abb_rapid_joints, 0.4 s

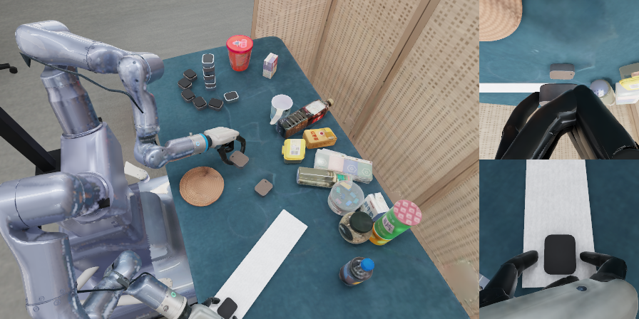R joints -4 -92 16 -105 -38 88 -15, 235 -429 19, 51 30 -81, 50 -87 -1, 52, tips 8 91 124, -2 133 145, -13 80 91, -31 83 85, -46 81 73. L joints -124 -109 -9 -75 -64 85 -5, 405 -16 103, 37 -58 -73, 84 54 0, 46, tips 13 93 120, 31 132 139, 33 73 86, 42 80 64, 57 79 56. Camera 252 -503 907, 17 50 -85, 95 -32 0
T_ROB_R: MoveAbsJ [-4.3,-92.2,16.5,-105.2,-38.4,88.5,-15.3], vmax, fine, tool0;
T_ROB_R: g_MoveTo 52.1;
T_ROB_R: Set_thumb [8.0,90.6,124.4];
T_ROB_R: Set_index [-2.3,133.3,144.7];
T_ROB_R: Set_middle [-13.3,80.2,91.4];
T_ROB_R: Set_ring [-30.9,83.2,84.9];
T_ROB_R: Set_little [-45.6,81.5,73.3];
T_ROB_L: MoveAbsJ [-124.5,-109.1,-8.8,-74.5,-64.0,85.4,-5.5], vmax, fine, tool0;
T_ROB_L: g_MoveTo 46.2;
T_ROB_L: Set_thumb [12.8,92.8,120.0];
T_ROB_L: Set_index [30.6,132.0,138.6];
T_ROB_L: Set_middle [32.6,72.6,86.1];
T_ROB_L: Set_ring [42.2,80.1,64.3];
T_ROB_L: Set_little [57.5,79.4,56.4];

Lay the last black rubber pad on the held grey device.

T_ROB_R: MoveAbsJ [-4.3,-93.3,16.2,-103.3,-38.8,87.9,-14.7], vmax, fine, tool0;
T_ROB_R: g_MoveTo 26.7;
T_ROB_R: Set_thumb [8.3,92.4,122.1];
T_ROB_R: Set_index [-2.6,129.5,144.2];
T_ROB_L: g_MoveTo 26.4;
T_ROB_L: Set_thumb [13.0,92.2,120.8];
T_ROB_L: Set_index [30.6,131.4,138.6];
